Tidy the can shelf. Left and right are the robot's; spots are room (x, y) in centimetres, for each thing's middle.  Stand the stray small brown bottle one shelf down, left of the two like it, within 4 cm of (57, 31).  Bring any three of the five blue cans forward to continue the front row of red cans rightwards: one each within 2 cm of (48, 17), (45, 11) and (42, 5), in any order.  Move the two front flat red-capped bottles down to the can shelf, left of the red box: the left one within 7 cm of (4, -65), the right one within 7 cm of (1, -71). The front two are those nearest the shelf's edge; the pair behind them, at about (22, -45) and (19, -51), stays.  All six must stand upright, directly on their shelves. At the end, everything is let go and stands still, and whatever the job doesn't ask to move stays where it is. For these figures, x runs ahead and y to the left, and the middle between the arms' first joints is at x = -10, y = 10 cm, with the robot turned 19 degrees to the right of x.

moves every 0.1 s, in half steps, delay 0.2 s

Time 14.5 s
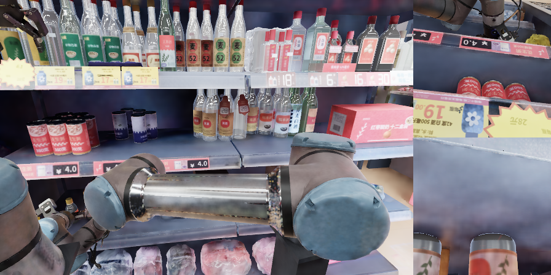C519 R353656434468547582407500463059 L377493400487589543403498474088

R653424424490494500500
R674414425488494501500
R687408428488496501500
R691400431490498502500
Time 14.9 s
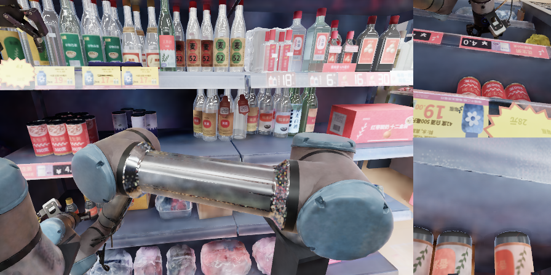C519 R367649425466549580408500462059 L377493400487589543403498474088

R692396435490500502500
R684392441492502502500
R672390444494502499500
R661386451494504499500
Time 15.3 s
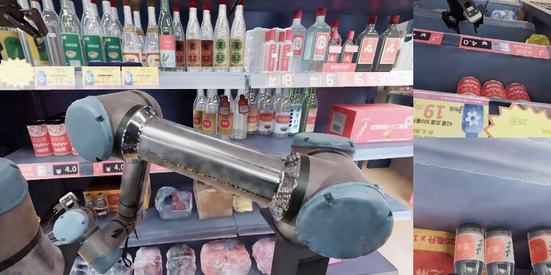C519 R389639416465553578408498460059 L377493400487589543403498474088

R650384455496506499500
R651372461498510498500
R652362465498512498500
R655350468499514496500
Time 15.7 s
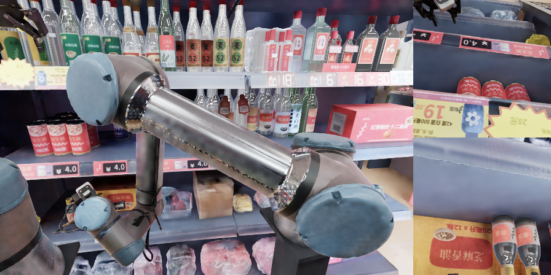C519 R408626410466555577408497462059 L377493400487589543403498474088

R656342472499516496500
R655336477499516496500
R656332481499518496500
R655330487502518498500
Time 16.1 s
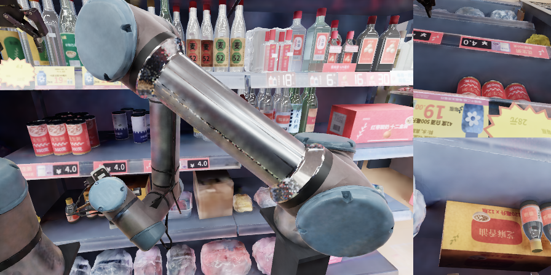C519 R426608406472555578406498467059 L377493400487589543403498474088

R654328493502520498500
R654328499503520497500
R652326502504520499500
R653326506504520499500
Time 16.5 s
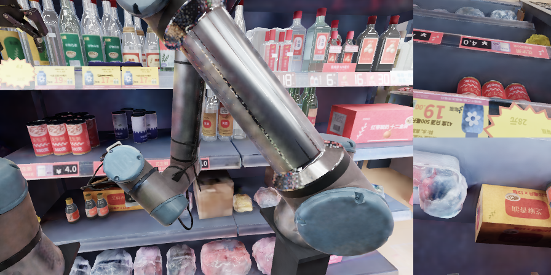C519 R444588405478556580404500474059 L377493400487589543403498474088

R654328508506518499500
R653328512506518501500
R653330514508518500500
R653330516508518500500
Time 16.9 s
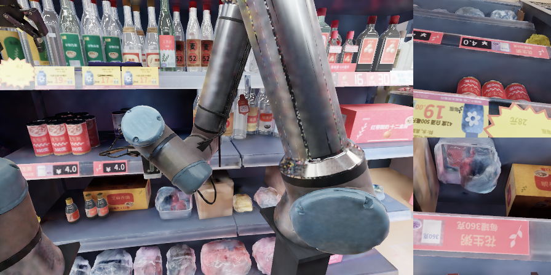C519 R462567405485554583402501481059 L377493400487589543403498474088

R654332518508520500500
R656334519511520502500
R657334521511520502500
R658336525511522502500
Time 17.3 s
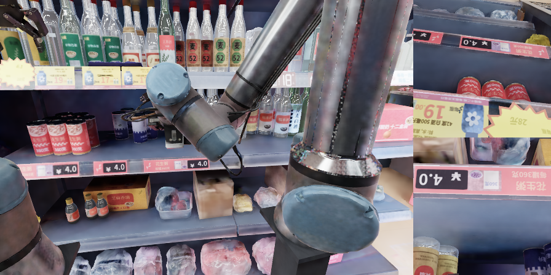C519 R479546408491551585401501489059 L377493400487589543403498474088

R657338530511522502500
R658340535509524502500
R657342542509524502500
R656348554509526502500
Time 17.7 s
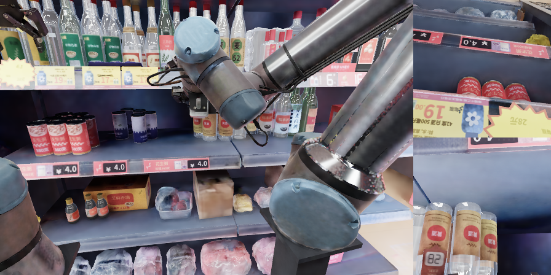C519 R498526411498547588400501498059 L377493400487589543403498474088

R656356563507528503500
R658368579506530501500
R658378591504532501500
R663392604504532499500
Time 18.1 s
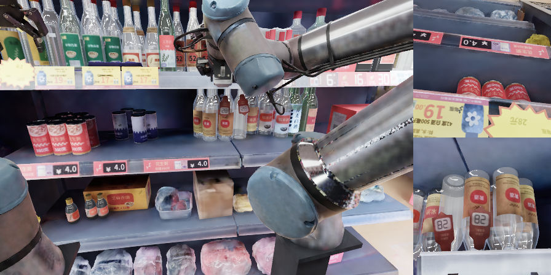C519 R516507418508544589400500508059 L377493400487589543403498474088

R666404614504530499500
R659422613503526497500
R653436613502522498500
R629454598502518498500
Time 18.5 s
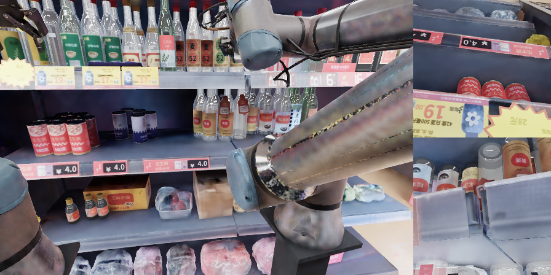C519 R535494430519543588402500521059 L377493400487589543403498474088

R607468582502512500500
R573482557500508500500
R545490537
R525494519
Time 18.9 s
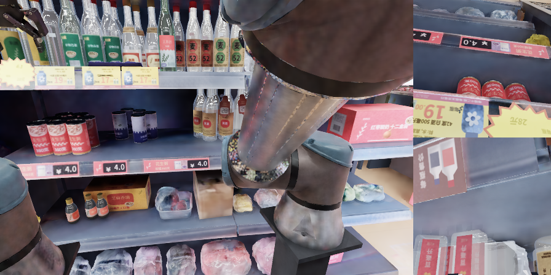C519 R551488442526543587404500529059 L377493400487589543403498474088

R512498509
R507498505
R502500502
hold
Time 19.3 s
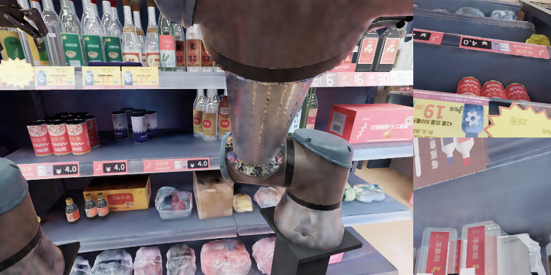C519 R555487446528543586405500530059 L377493400487589543403498474088

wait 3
R510506518
R521510536
R535518562502502500500
R543524580
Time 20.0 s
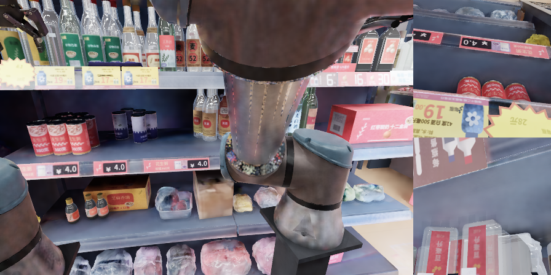C519 R555487446528543586405500530059 L377493400487589543403498474088

R542530583
R537534580
R527530564
R519526549
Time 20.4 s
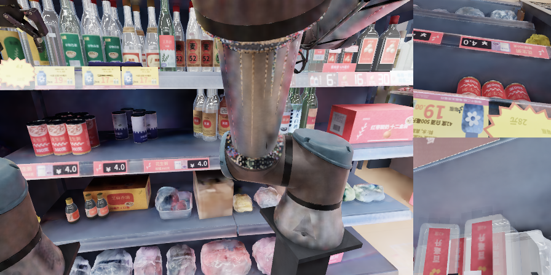C519 R560489455528542586405500531059 L377493400487589543403498474088

R512518532498500500460
R507512521498500500460
R505508511498500500460
R501502506
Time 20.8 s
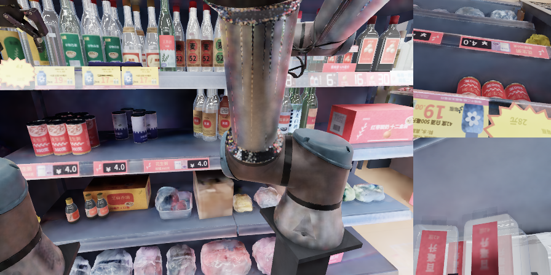C519 R562492461528542586405500531059 L377493400487589543403498474088

R501500504500500500460
R500500502500500500460
R500494502500500500460
R500488500
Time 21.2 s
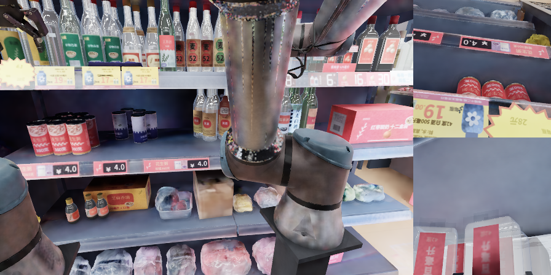C519 R563493462528543586405500531051 L377493400487589543403498474088

R500480500
R500474500
R500476498
R500482498
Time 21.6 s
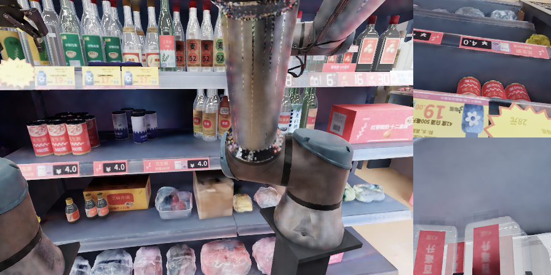C519 R563492463528543586405500531051 L377493400487589543403498474088

R500488498
R500492498
R500494498
R500496498
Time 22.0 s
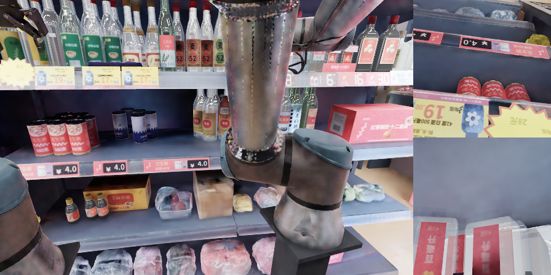C519 R563490463528543586405500531051 L377493400487589543403498474088

hold
hold
hold
hold
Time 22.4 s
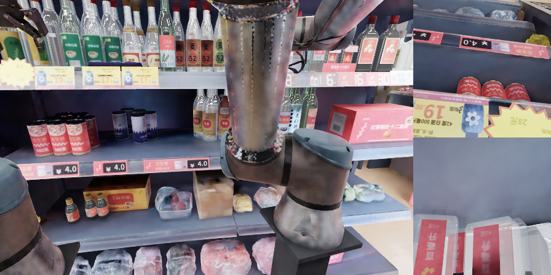C519 R563489462528543586405500531051 L377493400487589543403498474088

hold
R505498487
R508492473500502500490
R523486441500508500490
R536480416500512500490
R571472398500520500490
R599468385500526500490
R630470394500532500490
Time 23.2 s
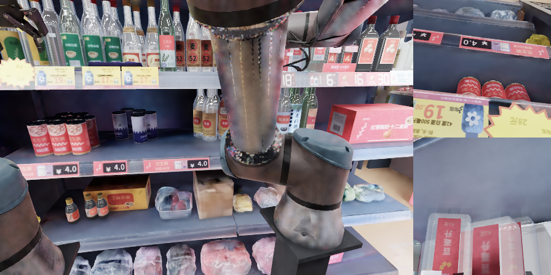C519 R565487457531542585406500534051 L377493400487589543403498474088

R649474406500534500490
R667480423500536500490
R682484435500536500490
R696492443500532500490
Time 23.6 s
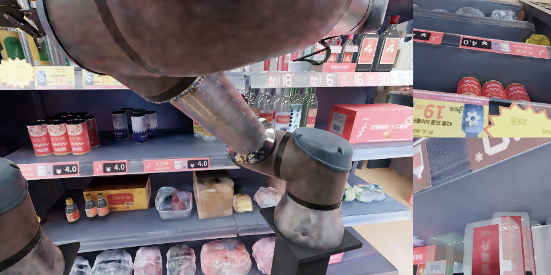C519 R580483444541543581411500545051 L377493400487589543403498474088

R707500446502528500490
R709522446502518500490
R709540446502512500490
R691574446502500500490
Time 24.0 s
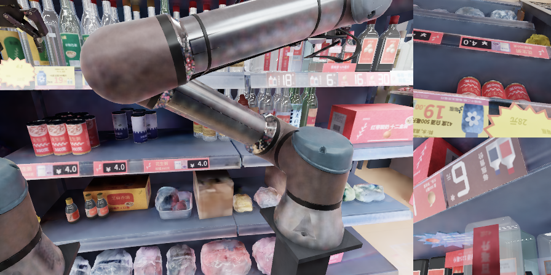C519 R603483437551543574417500556051 L377493400487589543403498474088

R673608448502492500490
R640644458502480500490
R611672466502474500490
R578696480502466500490
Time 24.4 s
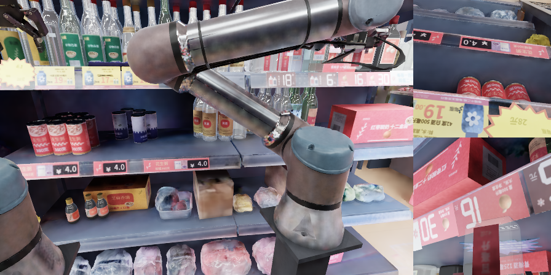C519 R626490431552543574418501558051 L377493400487589543403498474088

R552710494502462502490
R525718513502456502490
R506720527502452502490
R483708549500448500490
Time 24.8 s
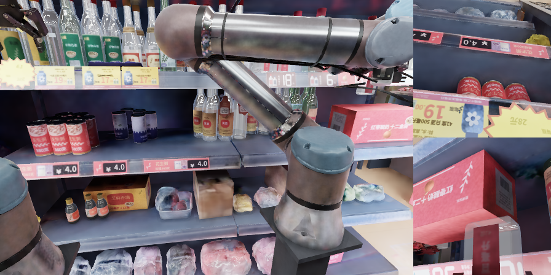C519 R638512428542543580411501547051 L377493400487589543403498474088

R466696567500446500490
R444674595500446500490
R428658617500444500490
R416634626500450502490
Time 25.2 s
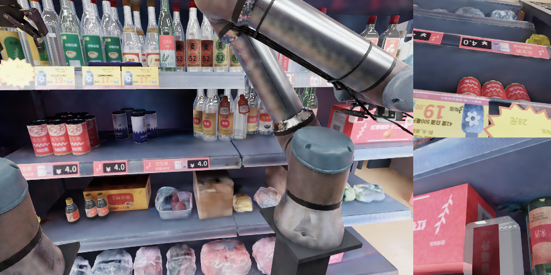C519 R638537433525543587404501527050 L377493400487589543403498474088

R408614628500456502490
R413594614500466502490
R420578600500476502490
R437564584500484500490
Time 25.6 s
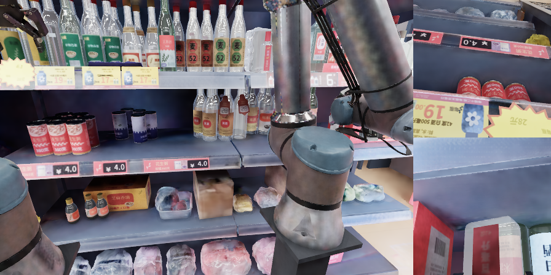C519 R630554447506543590400501507050 L377493400487589543403498474088

R453554570500490500490
R468544557500494500490
R482538545
R489532531
